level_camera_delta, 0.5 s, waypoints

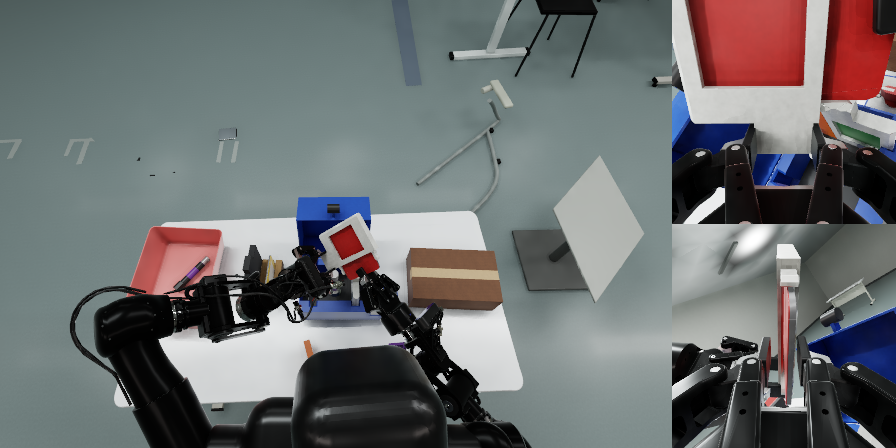R 61 864 353, -57 -26 78, 57 56 60, 24. L -32 902 395, 49 62 61, 47 40 -79, 45. Camera 1157, -1 87 49, 100 1 0

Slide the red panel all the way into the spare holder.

R515507481499500500501 L497479496466495465455
